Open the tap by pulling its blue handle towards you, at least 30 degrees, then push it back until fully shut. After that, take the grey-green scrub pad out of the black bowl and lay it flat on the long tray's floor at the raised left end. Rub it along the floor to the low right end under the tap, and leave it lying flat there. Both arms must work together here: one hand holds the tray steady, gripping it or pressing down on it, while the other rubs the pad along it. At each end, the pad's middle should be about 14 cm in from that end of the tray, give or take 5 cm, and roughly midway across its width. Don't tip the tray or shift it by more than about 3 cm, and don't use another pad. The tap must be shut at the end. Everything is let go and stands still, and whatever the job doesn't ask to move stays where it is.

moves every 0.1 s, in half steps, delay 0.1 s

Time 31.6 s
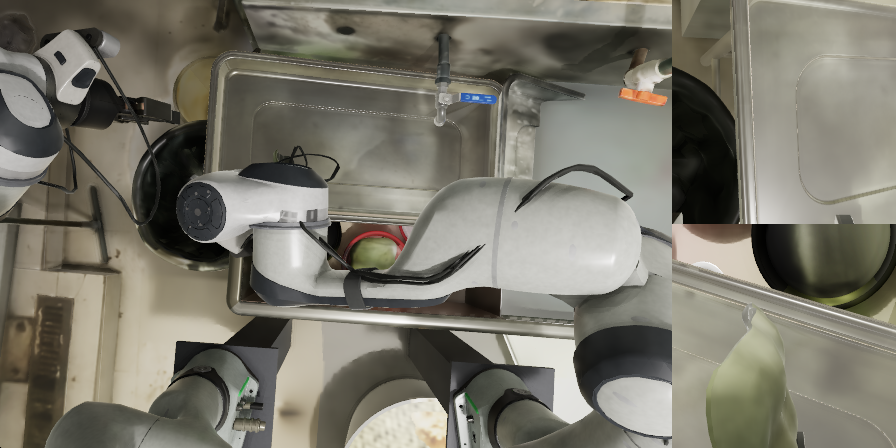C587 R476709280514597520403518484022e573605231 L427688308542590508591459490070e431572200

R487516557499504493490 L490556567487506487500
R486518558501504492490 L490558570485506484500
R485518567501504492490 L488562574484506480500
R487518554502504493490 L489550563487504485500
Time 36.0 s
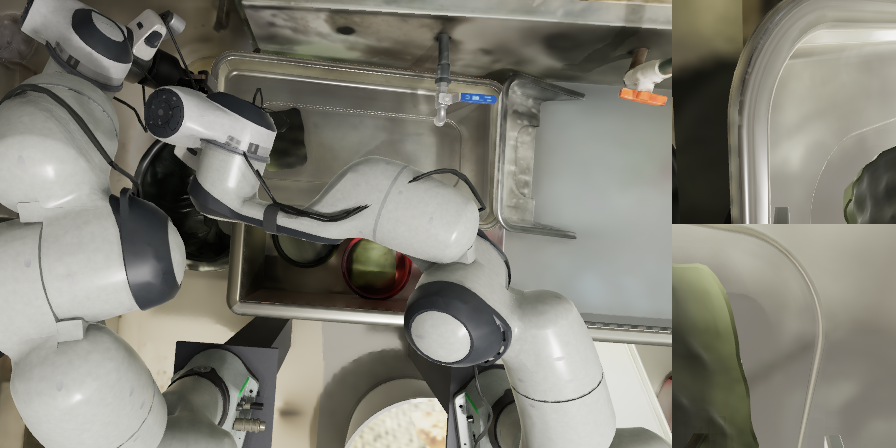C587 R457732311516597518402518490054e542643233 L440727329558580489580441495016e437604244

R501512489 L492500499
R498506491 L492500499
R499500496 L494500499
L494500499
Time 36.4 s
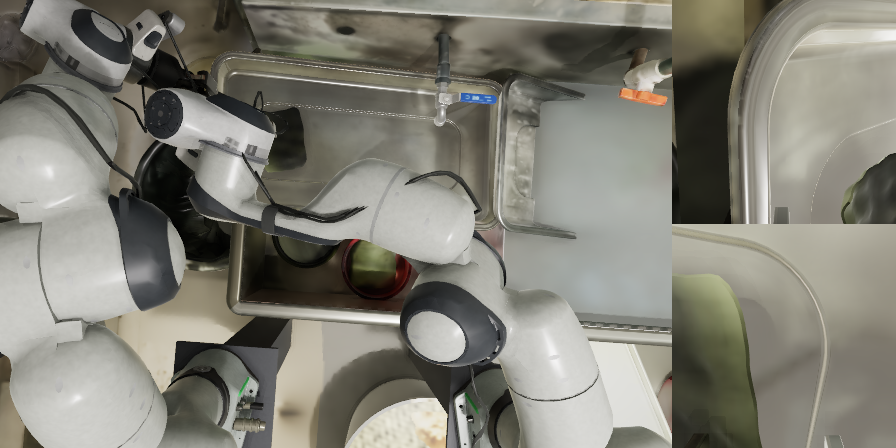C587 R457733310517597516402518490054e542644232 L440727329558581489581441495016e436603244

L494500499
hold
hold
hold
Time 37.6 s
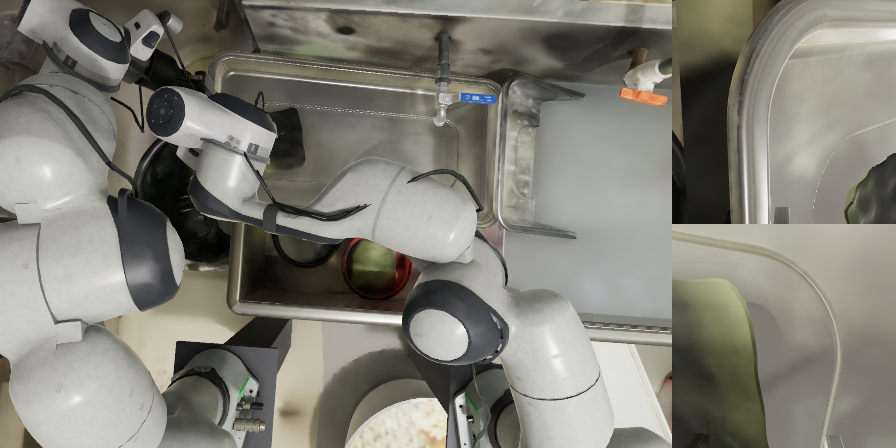C587 R458734309516598515402517489054e544643234 L439727329557581489581442495016e436603244

R555508486 L506502501
R570510487507500499500 L506502501
R585514487510506500500 L506502501
R596516488510508500500 L506502501
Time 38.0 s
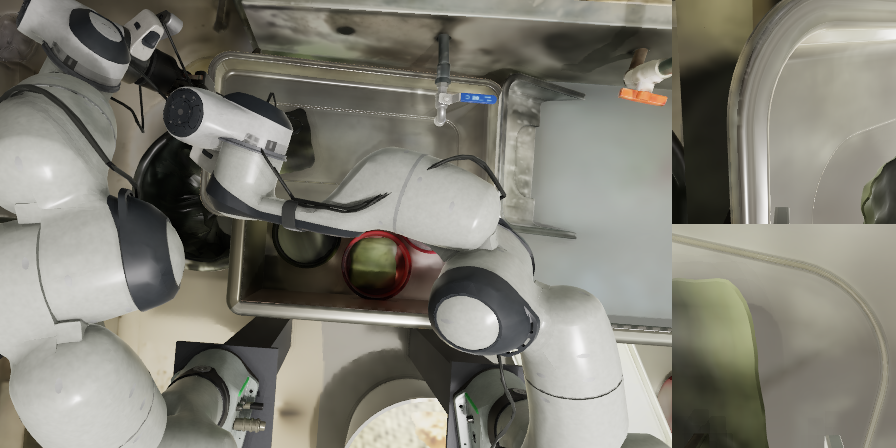C587 R465734308515598514402516487054e553638237 L439727329557581489581442495016e436603244

R604518488512510498500 L506502501
R605518489513510497500 L506502501
R605518489514510499500 L506502501
R603518490514508499500 L506502501
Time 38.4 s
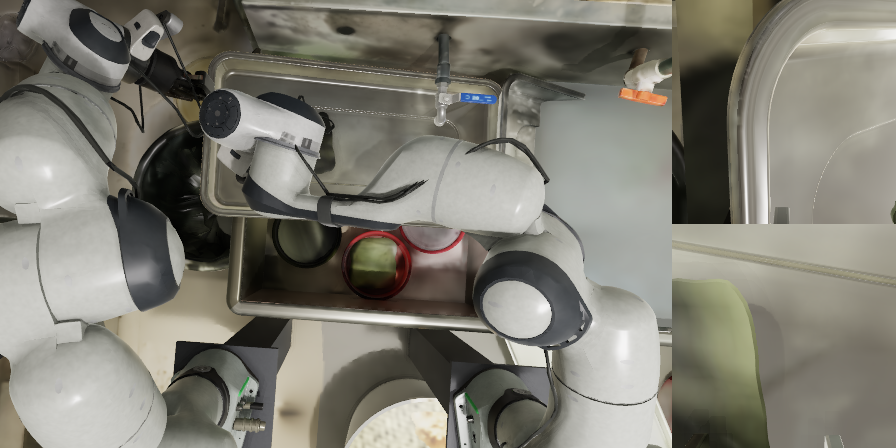C587 R478736308515598514402516492054e565631241 L439727329557581489581442495016e436603244

R605518492519508498500 L506502501
R606518491520508496500 L503502500
R606518491523508497500 L504502502
R608518489523506497500 L504502502
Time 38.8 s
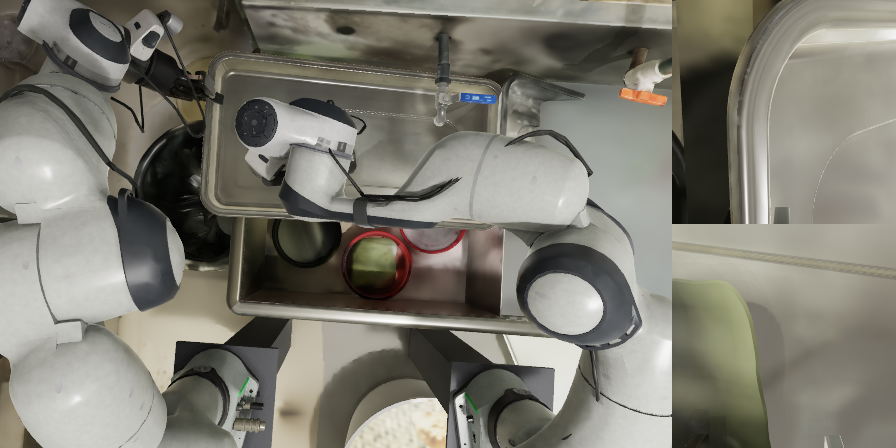C587 R490738307515597518401516496054e575626242 L439727329557581489581442495016e436603244

R610518490523506497500 L503502500
R612518488523506497500 L503502500
R613518490523508497500 L503502500
R612518488523508497500
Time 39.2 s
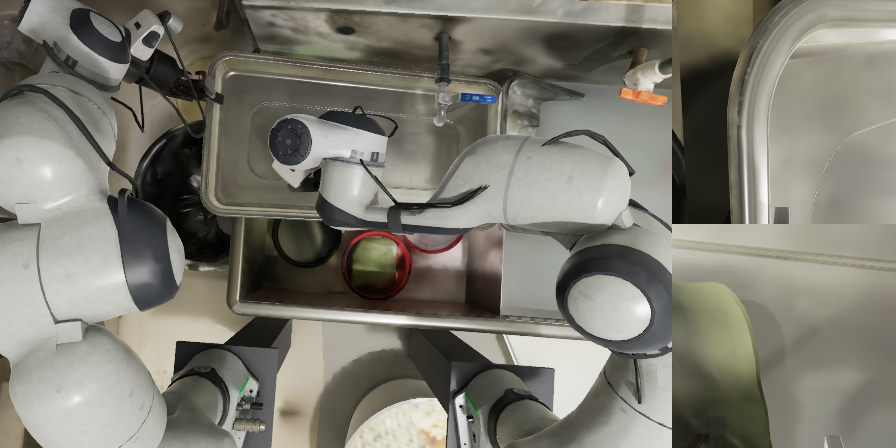C587 R503740307516596524401516500054e584620241 L439727329557581488581442495016e436603244

R611516487523508497500
R611516487522506498500
R609516485522504498500
R611516484520502499500
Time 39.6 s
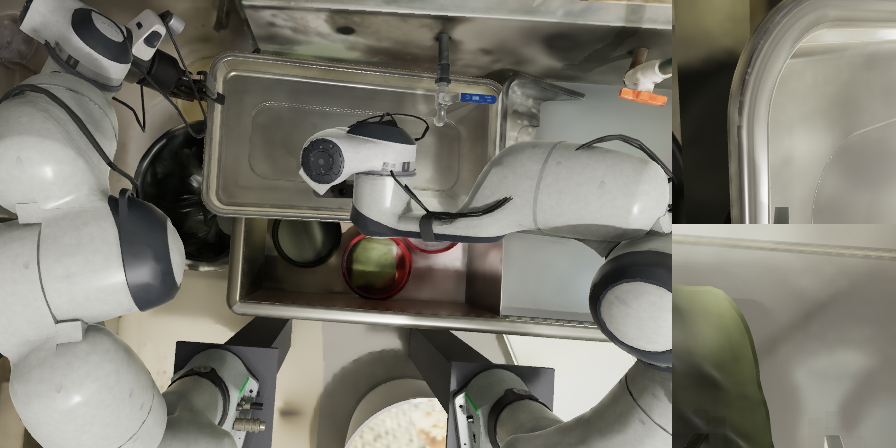C587 R516742307518593532402517505054e591615238 L439727329557581488581442495016e436603244

R610518483520502499500
R610516480517500499500
R609516478516500500500
R608516477516500500500
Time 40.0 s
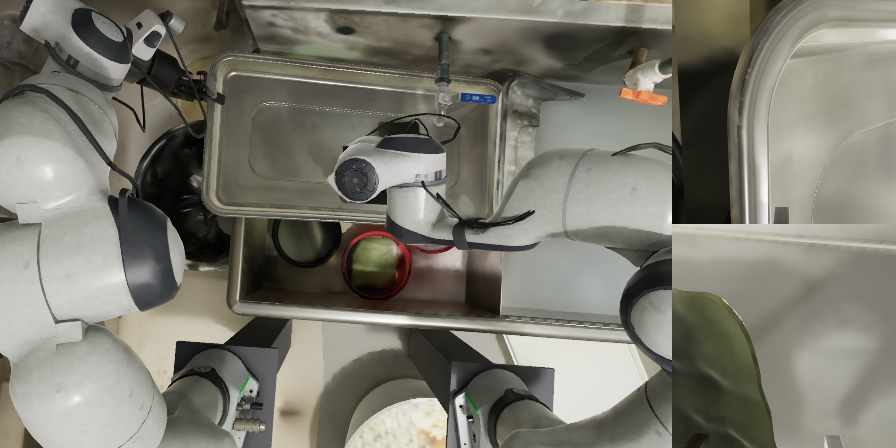C587 R530744307518591538402517506054e597610235 L439727329557581488581442495016e436603244

R606516478516500500500
R605516476513500500500
R596516475510500500500
R588514475506500501500
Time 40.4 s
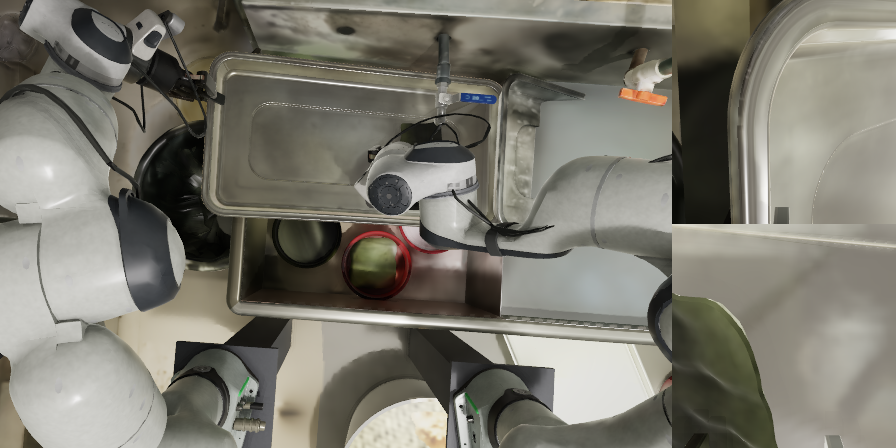C587 R543745307519588543402518506054e603607233 L439727329557581488581442495016e436603244

R582514474
R578514475
R578514475
R577514474
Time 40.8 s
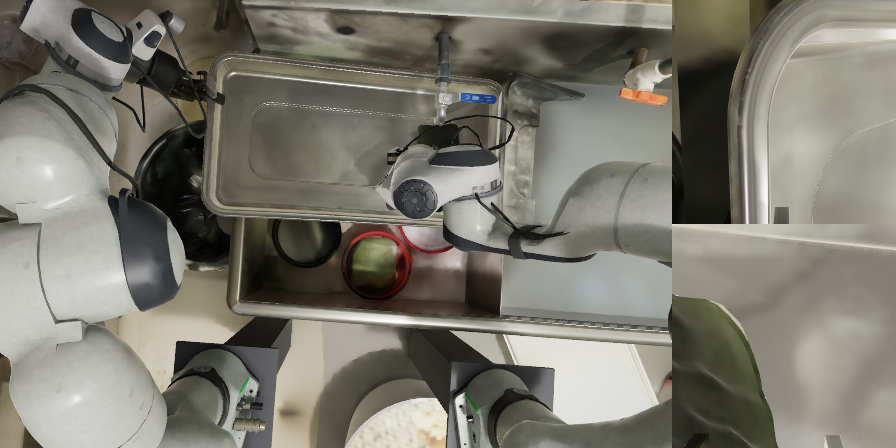C587 R553747306519588544402518506054e607606231 L439727329557581488581442495016e436603244

R559510475
R541508474
R514498473
R496488473
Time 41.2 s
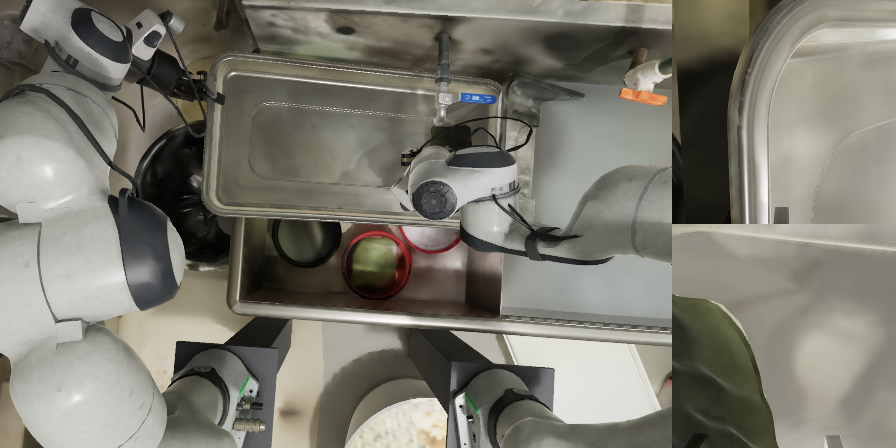C587 R559748306519588543402518506054e610605229 L439727329557581488581442495016e436604244

R488472466
R483458457
R484444451 L498500501502500499539
R491434448 L497498503502500499539
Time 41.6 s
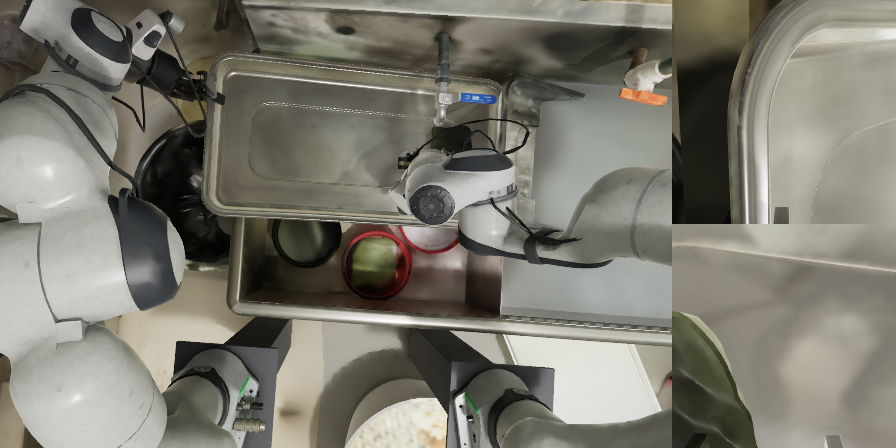C587 R555746303517588544402517505054e609603228 L439727329557581488581442495016e436604244

R497428446 L494494502502500499539
R501428445504504499500 L491486505502500499530
R506430444 L482456510502500499518
R506432444 L473430512502500499505
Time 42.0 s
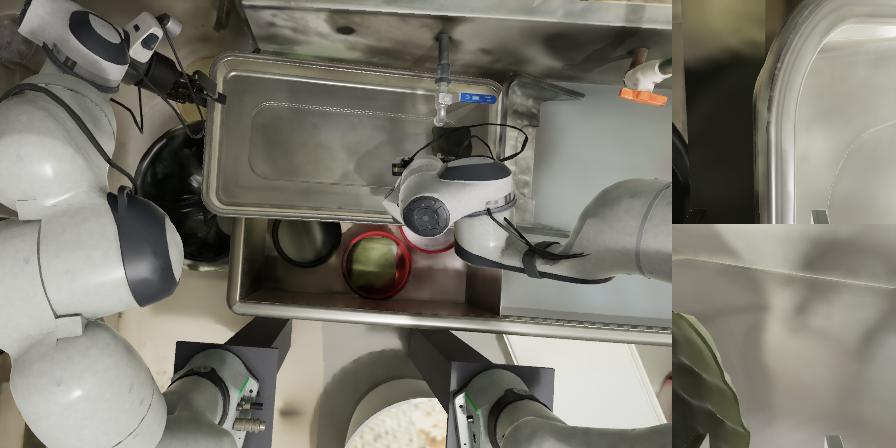C587 R551737298517588544402517504054e606596223 L437728329557581488581442495055e435604244

R506434444 L466408509
R504434445 L464394504
R510450456 L473400496
R515464467 L487412490
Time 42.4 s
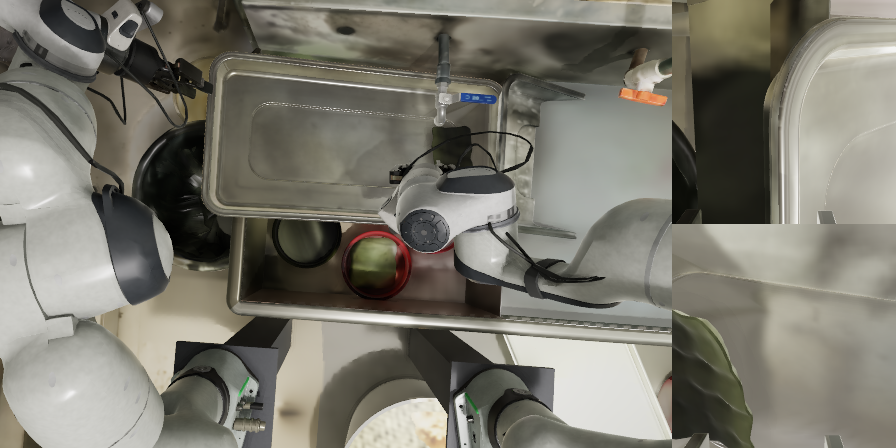C587 R549729293517588545402517505054e603589217 L430719332558580490580441494055e433603244

R518480478 L497428487
R517488483 L503442485
R514492486 L504448483
R513492484 L503448485
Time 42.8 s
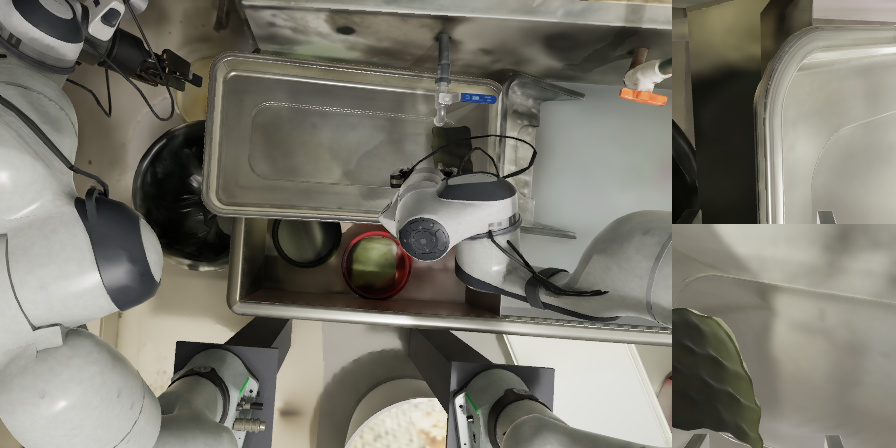C587 R550728292518588545402518505054e602586213 L429714333559580490580441493055e432601242

R513490487 L503448485
R509490492 L500446484
R505492496 L503452485
R502494499 L504456483
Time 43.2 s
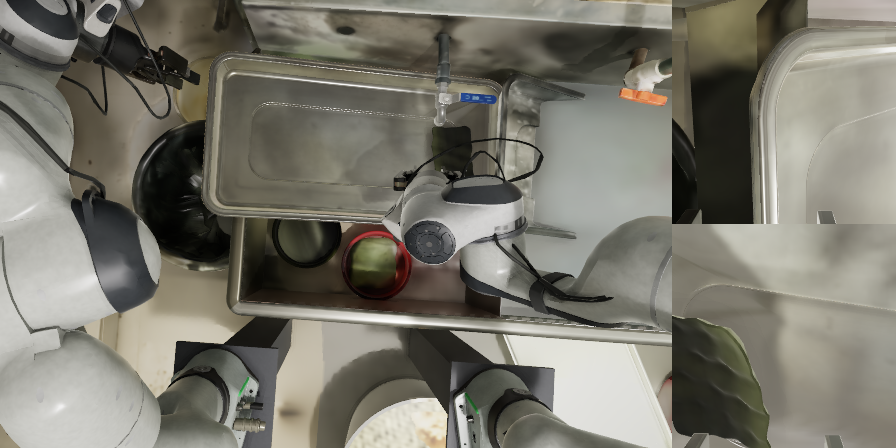C587 R552727290518587545402517506054e601585212 L428711333559580490580441493055e431601242

L506462482
R496502501 L506464482
R494504502 L506464482
R494504502 L506464482
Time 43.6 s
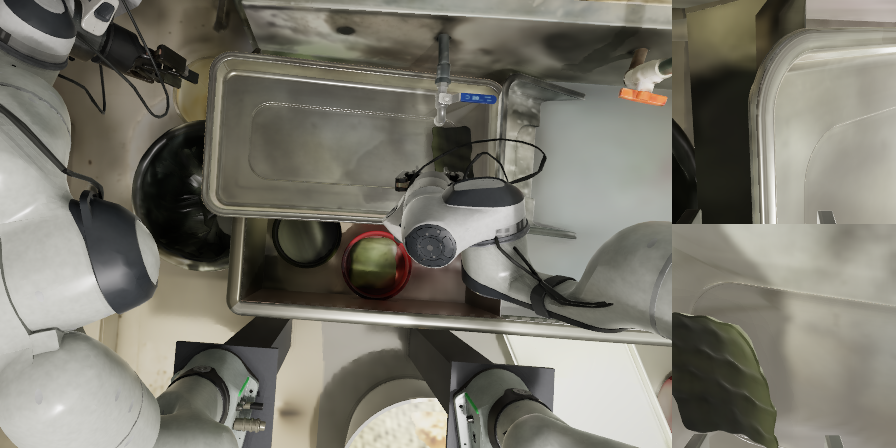C587 R552726290519587545402518507054e600584210 L428711333558580489580441494055e431600241

R494504502 L507468486
R494504502 L508476488
R494504502 L508490491
R494504502 L508502491
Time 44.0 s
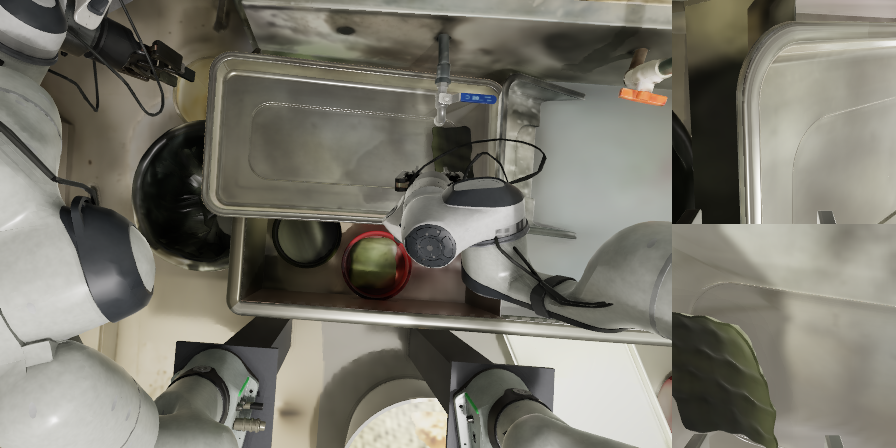C587 R552726290519587546402518506054e600584210 L428705332558581489581441495055e431598240

R497504503 L506510492
R498504504 L505510496
R500504503 L501506502
R500504503 L499502506
